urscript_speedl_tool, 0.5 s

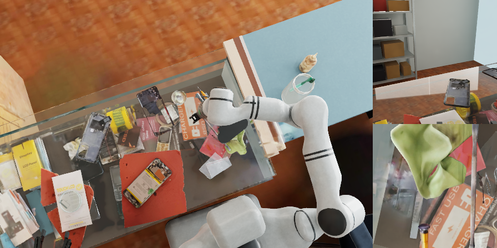R 43 1246 289, -13 98 16, -78 0 -63, 5. L -370 1135 -90, 7 34 94, 100 0 -8, 62. Camera 1252, 0 98 20, 100 0 0

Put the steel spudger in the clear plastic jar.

speedl(in_tool([-0.012, -0.007, -0.051, 0.00, -0.01, 0.00]), a=5) # right
rq_move(255) # right
speedl(in_tool([0.000, 0.000, 0.000, 0.00, 0.00, 0.00]), a=5) # left
rq_move(0) # left
